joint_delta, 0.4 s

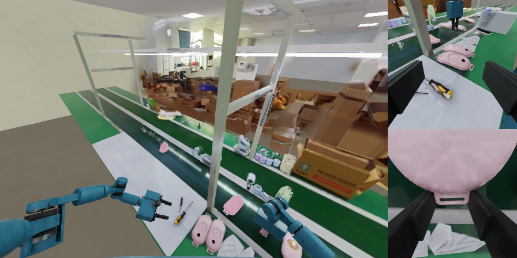R joints 116 -82 61 70 19 -90 -114, 414 -410 55, 0 0 -100, -67 -75 -1, 38. L joints -127 -73 165 -42 -142 57 123, 474 139 169, -8 -93 -36, -100 8 0, 68. Torso joints 420. Base. Camera 53 -4 949, 87 0 -50, 0 -100 1

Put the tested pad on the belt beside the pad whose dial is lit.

R482501502484495535500462 L500500500500500500500499 B500500500
